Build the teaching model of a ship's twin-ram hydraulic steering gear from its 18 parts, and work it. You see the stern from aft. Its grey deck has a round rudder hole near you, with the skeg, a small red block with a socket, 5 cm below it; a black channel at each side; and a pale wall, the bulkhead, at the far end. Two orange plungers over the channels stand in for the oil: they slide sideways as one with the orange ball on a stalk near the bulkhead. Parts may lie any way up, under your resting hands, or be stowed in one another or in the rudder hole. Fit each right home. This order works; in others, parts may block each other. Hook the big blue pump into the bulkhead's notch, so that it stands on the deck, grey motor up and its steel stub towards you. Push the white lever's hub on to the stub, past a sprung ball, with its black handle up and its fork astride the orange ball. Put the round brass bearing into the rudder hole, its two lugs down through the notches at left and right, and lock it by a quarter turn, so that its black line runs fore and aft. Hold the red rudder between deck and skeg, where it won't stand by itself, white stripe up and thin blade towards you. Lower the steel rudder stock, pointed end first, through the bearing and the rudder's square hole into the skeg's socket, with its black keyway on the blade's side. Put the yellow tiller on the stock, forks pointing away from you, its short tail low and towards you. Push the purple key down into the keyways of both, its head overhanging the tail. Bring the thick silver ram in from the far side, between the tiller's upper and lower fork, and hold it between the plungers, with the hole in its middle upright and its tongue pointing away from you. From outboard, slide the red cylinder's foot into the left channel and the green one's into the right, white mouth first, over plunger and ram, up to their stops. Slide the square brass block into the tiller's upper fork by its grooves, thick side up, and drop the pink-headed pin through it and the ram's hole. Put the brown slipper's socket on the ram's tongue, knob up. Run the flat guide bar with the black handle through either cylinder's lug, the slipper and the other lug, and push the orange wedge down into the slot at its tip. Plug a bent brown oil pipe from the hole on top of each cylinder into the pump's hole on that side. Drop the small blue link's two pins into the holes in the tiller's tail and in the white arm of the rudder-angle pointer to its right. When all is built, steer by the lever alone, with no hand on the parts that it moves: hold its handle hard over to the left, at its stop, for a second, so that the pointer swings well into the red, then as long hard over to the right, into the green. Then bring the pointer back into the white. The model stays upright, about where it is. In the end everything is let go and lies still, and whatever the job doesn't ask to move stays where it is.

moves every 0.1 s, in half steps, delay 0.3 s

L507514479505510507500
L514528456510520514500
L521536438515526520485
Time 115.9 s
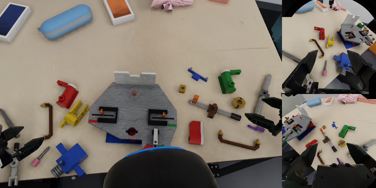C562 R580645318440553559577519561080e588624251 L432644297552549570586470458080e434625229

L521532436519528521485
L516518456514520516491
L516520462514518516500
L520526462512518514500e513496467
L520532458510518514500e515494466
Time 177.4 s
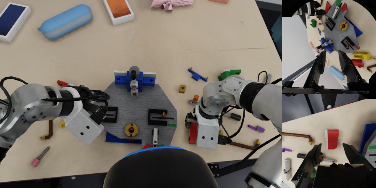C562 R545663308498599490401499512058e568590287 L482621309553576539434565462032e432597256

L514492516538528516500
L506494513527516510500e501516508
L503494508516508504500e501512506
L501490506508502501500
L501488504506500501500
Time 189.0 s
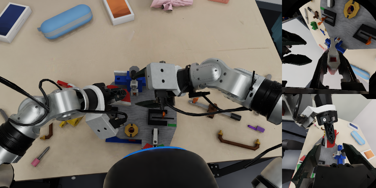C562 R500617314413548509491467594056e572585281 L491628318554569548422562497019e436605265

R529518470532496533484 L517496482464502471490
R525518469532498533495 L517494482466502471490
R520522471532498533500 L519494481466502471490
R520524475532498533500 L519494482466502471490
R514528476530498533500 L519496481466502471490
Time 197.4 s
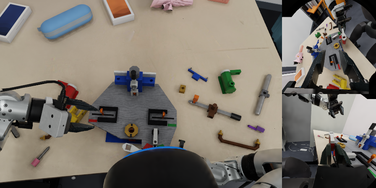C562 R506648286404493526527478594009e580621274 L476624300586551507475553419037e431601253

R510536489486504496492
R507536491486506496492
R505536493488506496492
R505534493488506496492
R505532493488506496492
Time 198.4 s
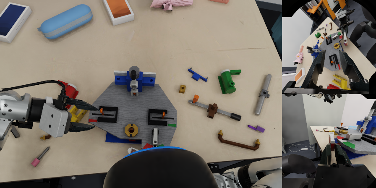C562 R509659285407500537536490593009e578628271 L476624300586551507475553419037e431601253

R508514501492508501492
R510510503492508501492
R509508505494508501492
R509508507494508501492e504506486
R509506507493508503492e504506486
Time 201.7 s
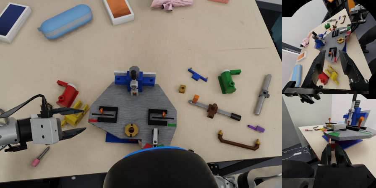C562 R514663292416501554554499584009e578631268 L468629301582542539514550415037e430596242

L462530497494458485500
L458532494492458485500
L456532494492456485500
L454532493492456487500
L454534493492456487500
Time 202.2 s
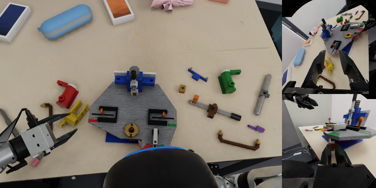C562 R514663292416501554554499584009e578631268 L460634301569536563546545423037e430593237

L452536493492456487500
L453538491492454485500
L453538491492454485500
L453540491492456485500
L451540491492456485500
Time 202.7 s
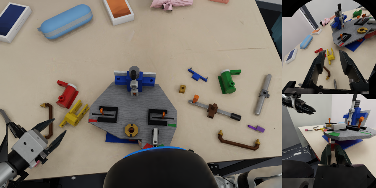C562 R514663292416501554554499584009e578631268 L450639301548532581573537442037e431593236

L451542491490456484500
L449542491490454486500
L449542491490454486500
L449546489488454486500
L449546489488456486500
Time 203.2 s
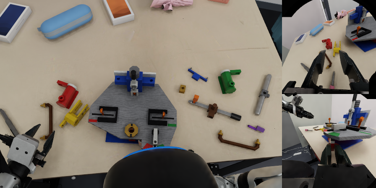C562 R514663292416501554554499584009e578631268 L438646301520530593593525472037e430596236

L451546489488456486500
L451546491488456486500
L451546491488454484500
L453544491490454484500
L452540495492456487500
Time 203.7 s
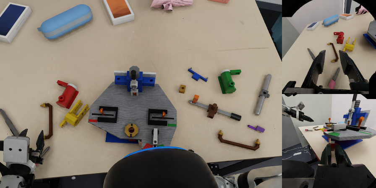C562 R514663292416501554554499584009e578631268 L429652301494533594599516501037e429600237

L454540497492456487500
L454538497490456488500
L470528496491472493500e501520496
L472524496493476493500e501518496
L473518502495476493500
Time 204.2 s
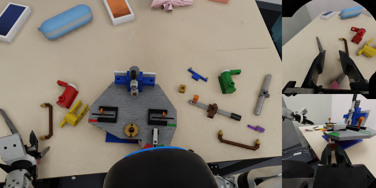C562 R514663292416501554554499584009e578631268 L418661302464541584593504537037e429606239

L477516509497476493500
L484516498495484495500
L486516496494486497500
L486514498496488497500
L488514500496486497500
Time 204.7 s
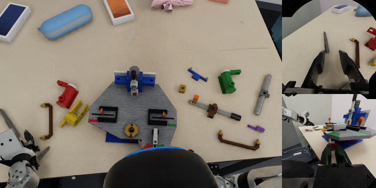C562 R514663292416501554554499584009e578631268 L413664302453545576585501552037e429609240

L486514498496486497500
L488514500497486495500
L488514498496488497500
L494510499496494499500
L498506498e501508492
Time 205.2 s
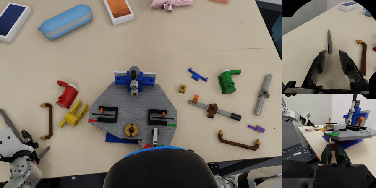C562 R514663292416501554554499584009e578631268 L410666303446548569578498563037e429612241

Le499506490
hold
L503496505
hold
L502502498
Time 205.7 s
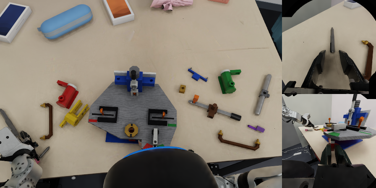C562 R514663292416501554554499584009e578631268 L408667303443550566575498566037e430613241

L501502496
L501502496
hold
hold
hold
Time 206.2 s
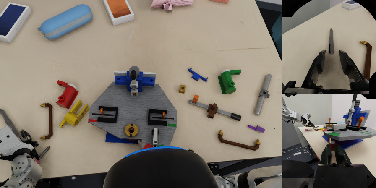C562 R514663292416501554554499584009e578631268 L409668303444549566576499565037e430613241

L491508509502498500500
L485514518
L481518521502496502500
L484508514
L486508510
L488506510
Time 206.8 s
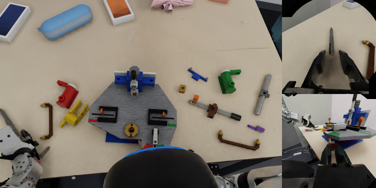C562 R514663292416501554554499584009e578631268 L407670305443549566576500565037e430616242

L490506513e506520499
L490506513e507520497
L488504516
L487500518
L492502511
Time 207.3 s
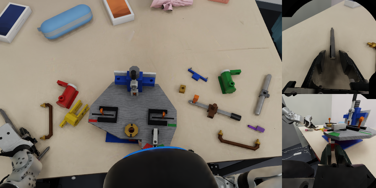C562 R514663292416501554554499584009e578631268 L405672306442549565575500567037e431619244

L497500508502500498464
L501500504500500498464
L501500504500500498477
L502500502500498498486
L500500502500498498486
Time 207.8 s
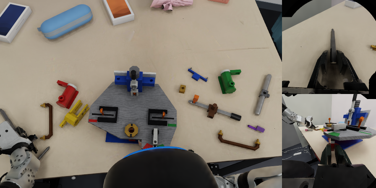C562 R514663292416501554554499584009e578631268 L403672308442548566575500566019e432621244

L502500502502500498486
hold
hold
hold
hold
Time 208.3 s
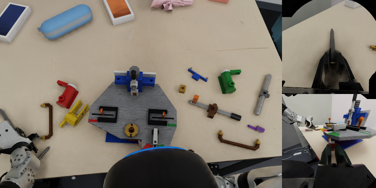C562 R514663292416501554554499584009e578631268 L403672308442548566575499566015e431620244

L500478500
L500456500
L512450504497514510490
L523458509493524519490
L533468511490534529490
L535470511489538531490
L535466511489538533490
L534464513489538531490
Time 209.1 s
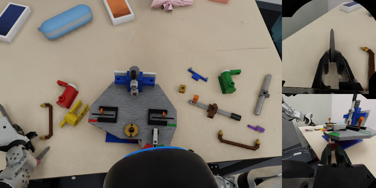C562 R514663292416501554554499584009e578631268 L406665309446547570581507558015e430614242

L537466511489538531490
L535468509491538531490
L537470509491538531490
L537468509491538531490
L537468509491538533490
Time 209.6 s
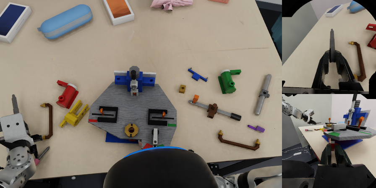C562 R514663292416501554554499584009e578631268 L414659311458543580590529532015e429608241

L537468507491538533490
L540470506491538531490
L538470505491536531490
L538470505491536531490
L538470505491538533490
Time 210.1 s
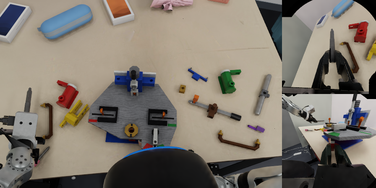C562 R514663292416501554554499584009e578631268 L421653313472541587587550504015e429603240

L538470503491538533490
L540470506493538531490
L540470506493536531490
L540470506495536532490
L538470503495536534490
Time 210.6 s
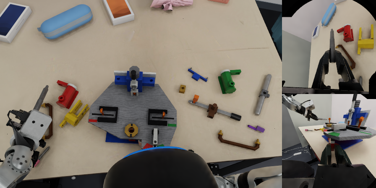C562 R514663292416501554554499584009e578631268 L430647313488544589571566477015e429597239

L538470503495536534490
L540468504495536534490
L542470504495536534490
L540470502495536534490
L540470502497536534490
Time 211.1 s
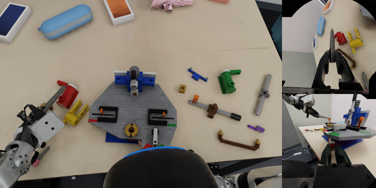C562 R514663292416501554554499584009e578631268 L438642314502548588547577457015e430593238

L540470502497536534490
L542472502497536534490
L540472502497534534490
L540472500497534536490
L540472500499534536490
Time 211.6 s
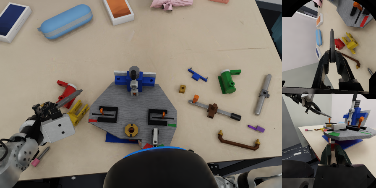C562 R514663292416501554554499584009e578631268 L447638314513554583518581445015e431591237

L542472500499534534490
L542474500499534534490
L543474498499534534490
L545476498499534536490
L543478496499534534490
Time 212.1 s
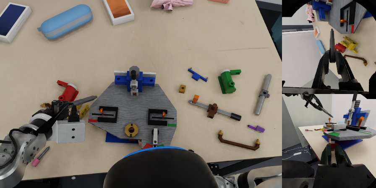C562 R514663292416501554554499584009e578631268 L457633313520562576483579441015e431591238

L543480496499532534490
L539480496499532536490e495534538
L543482496499532536490e497538546
L539478498501532536490
L535476497503530537490
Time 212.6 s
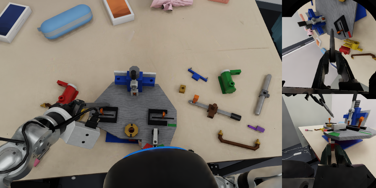C562 R514663292416501554554499584009e578631268 L468630311523571566447566447015e430595244

L535486493499530534490
L536494491497528536490
L536496491497530536490
L536498491497530536490
L534500491495528536490
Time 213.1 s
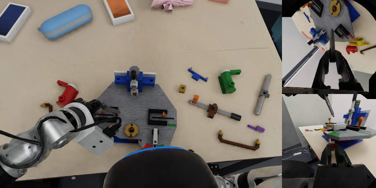C562 R514663292416501554554499584009e578631268 L478626309521578560420549464015e432600256

L538502491497528534490
L538504491497528534490e536470548
L534508491497526532490e535464539
L527510492496522530490
L524518489493518523490
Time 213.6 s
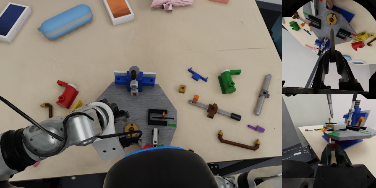C562 R514663292416501554554499584009e578631268 L487625307515583554405528483015e438599267

L515508496496510514490
L510504497499508510490e515470506
L512502498499508510490e516462504
L515506496496510512490
L515512494494510511490
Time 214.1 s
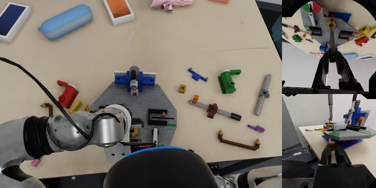C562 R514663292416501554554499584009e578631268 L493627305507586551400509498015e444594274

L515508496498510512490
L514504498501508510490e520470505
L508500501501504506490e514472500
hold
L500504500
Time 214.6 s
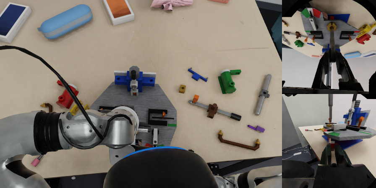C562 R514663292416501554554499584009e578631268 L496628303504587549400501506015e447590275

hold
hold
hold
hold
hold
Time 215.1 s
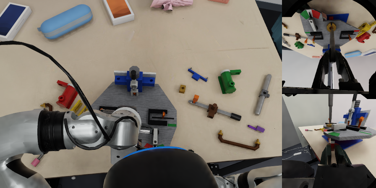C562 R514663292416501554554499584009e578631268 L496628303502587549400499507015e449587276

hold
R496498501 L500504502498496500490
R493496503 L500510502498494500490
R493498503 L500514502498494500490
R495498503 L500518502e505486497
R493498505 L498520502e505482495
R489498508 L496522499
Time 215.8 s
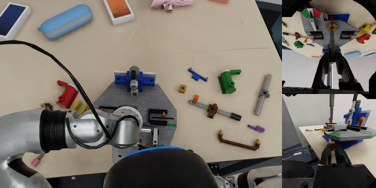C562 R513663292416501554554499584009e578631268 L496629304502587549400500505015e450586276

R489498506 L496520497
R491500505 L498514502
R491500505 L500516502
R489498506 L500518500e504494501
R489500506 L500512500e504488499
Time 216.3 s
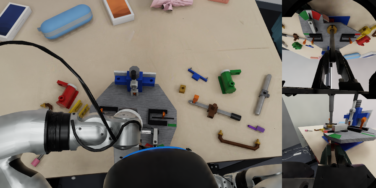C562 R512663293416501554554499584009e577631269 L496632304501588548400500503015e450585276

R489498508 L498506500
R491498505 L498506498
R493498503
R496498501
R496498501
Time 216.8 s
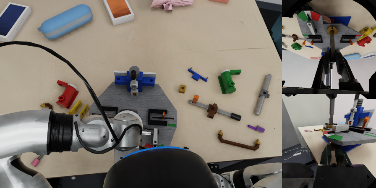C562 R511663294416501554554499584009e577632269 L496634304501587548400500503015e451584276

hold
hold
hold
hold
hold
R495500503
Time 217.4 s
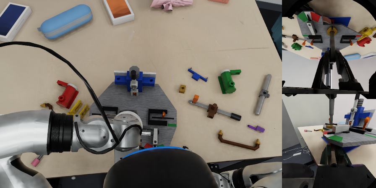C562 R510663294416501554554499584009e576632270 L496635304501588548400500503015e451584276

R491502507
R488502510
R488504510498502500492
R493502509
R491502509
R489500508
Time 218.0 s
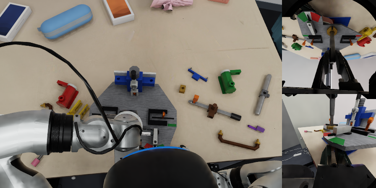C562 R508663295416500554554499584009e575632271 L496635304501588548400500503015e451584276

R489500506
R495500505
hold
hold
hold
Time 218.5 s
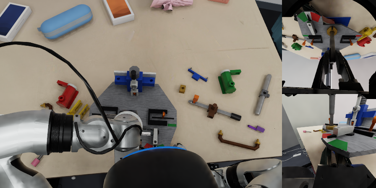C562 R506663297416501554554500584009e574633272 L496635304501588548400500503015e451584276

hold
L500508502
L500516502
L500522502502498498490
L502520502
L502512502
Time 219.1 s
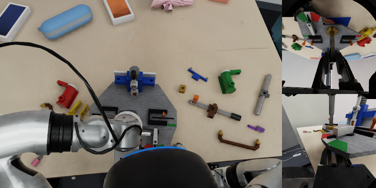C562 R506663297416501554554500584009e574633272 L496635304501588548400499504015e451584276

L502510502
L502512500
L502512500
L502512500
L502514500
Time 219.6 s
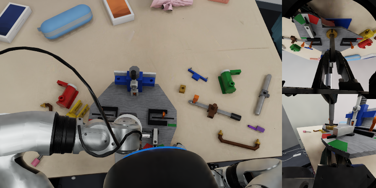C562 R506663297416501554554500584009e574633272 L496639304501587549400500503015e451586277

L502512500
L502506500
Le504492501
Le504492499
hold
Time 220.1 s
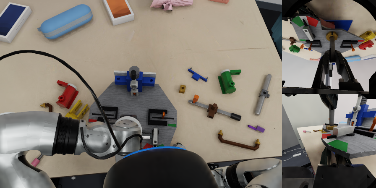C562 R506663297416501554554500584009e574633272 L496642304501587549400500503015e451588278

hold
hold
hold
R500500500500500500519
R500500500500500500519
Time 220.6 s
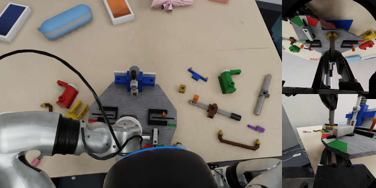C562 R506663297416501554554500584009e574633272 L496642304501587549400500503015e452587278

R500500500500500500515
hold
R513500492
R527500484
R538502475 L500508502
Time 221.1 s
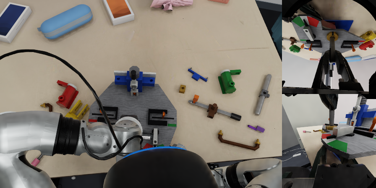C562 R506663297416501554554500584026e574633272 L496642304502587549400500503015e452587278

R537500471 L500518502
R524500477 L500524502
R512502488 L500526502
R522500491505494497500 L500528500
R539500494507490493500 L500528500
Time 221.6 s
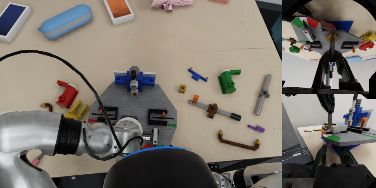C562 R512663294416501555555499584026e577631269 L496644304501587549400500502015e452588278

R550496491511488492500 L502518500500516500490
R548494491511486492500 L502508500500530502490
R544488492511486492500 L502502498500542502490
R541484496511486492500 L502500498500544502490
R535478499513484492500 L502502498500546502490
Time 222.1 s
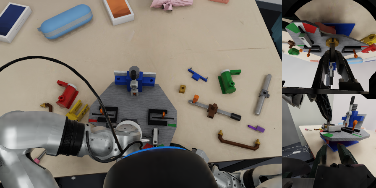C562 R518661294414500551551493586026e580628268 L496648304503587549400500506015e452590279

R528474502513484492500 L502502498500546502490
R521464509515482492500 L502502498500546502490
R516456516518482490500e512462502 L502502498500546500490
R510446526522482491500e512458504 L502502498500544500490e485504490
R506440531523482493500 L502502498500538500490
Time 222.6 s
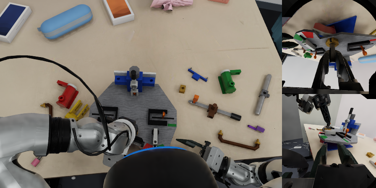C562 R525656294408500540540480590026e583621269 L497648304518587545407500537015e448588275

R501444533521484495500 L502500498500532502490
R503456525515488494500 L502500500500526500490
R503468519509492495500 L500500500500520500490
R504474517507494495500 L500500500500516500490
R504480515507496497500 L500500500500512500490
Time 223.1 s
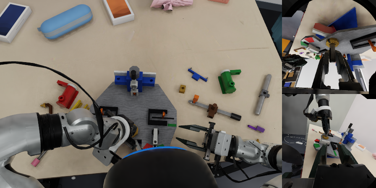C562 R526644300403499525524463590026e584613271 L497648303530587538421500561015e446587273

R504484513507496497500 L500500500500510500490
R504486513504498499500 L500500500500508500490
R506486515505498497500e505498493 L500500500500508500490
R506486515505500497500e505498491 L500500500500508500490
R505482519508500497500 L500500500500508500490
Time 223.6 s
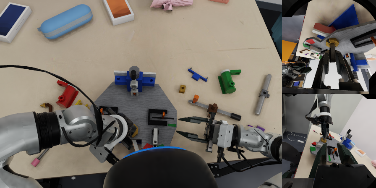C562 R526638302402500517516457589026e584609273 L497648303534587535428500570015e445587273

R502484514506500499500
R504490513 L500500500500518500490
R505496511 L502500498500532500490
R505496511 L502500498502542500490
R503498508 L500500498502544500490
